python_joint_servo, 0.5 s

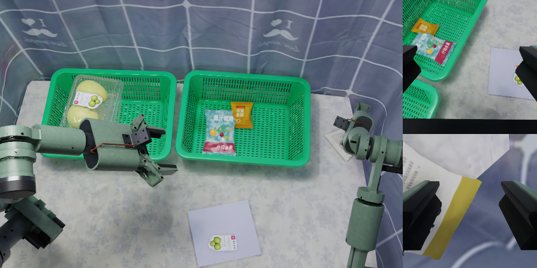R joints 120 -96 -65 -96 -16 86 -78, 600 -438 37, 57 -24 -79, 72 -30 62, 48. L joints 35 100 -68 -122 -43 114 -13, 395 42 284, 24 -67 -70, -94 -34 0, 74. Camera 17 -39 1180, 42 1 -91, 3 -100 0
right.servo_j([2.096, -1.673, -1.136, -1.680, -0.277, 1.493, -1.369])
right.gripper.move(0.048)
left.servo_j([0.608, 1.745, -1.193, -2.124, -0.746, 1.991, -0.218])
left.gripper.move(0.074)

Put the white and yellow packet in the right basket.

right.servo_j([2.011, -1.654, -1.164, -1.789, -0.191, 1.537, -1.402])
right.gripper.move(0.050)
left.servo_j([0.612, 1.747, -1.188, -2.121, -0.739, 1.985, -0.216])
left.gripper.move(0.075)
